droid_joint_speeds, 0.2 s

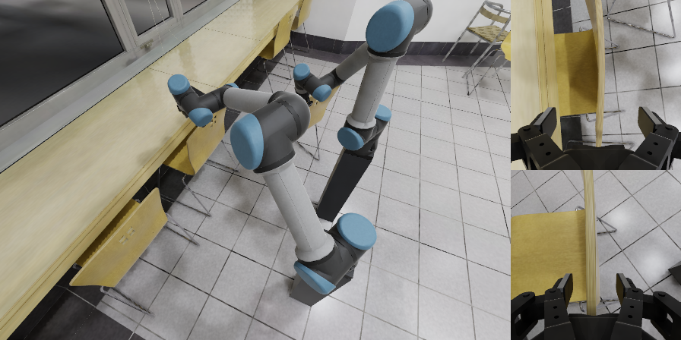R joints -206 -85 142 -156 -117 98, 356 -448 74, -7 -47 -88, -82 53 -22, 47. L joints -206 -47 70 -131 -103 69, 774 7 151, 19 -34 -92, -97 9 -23, 85. Camera 171 672 887, 24 -55 -80, -92 -40 0

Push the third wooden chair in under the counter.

[-0.18, -0.10, 0.05, -0.04, 0.10, -0.20, 0.45, 0.00, 0.00, 0.00, 0.00, 0.00, 0.00, 0.00]
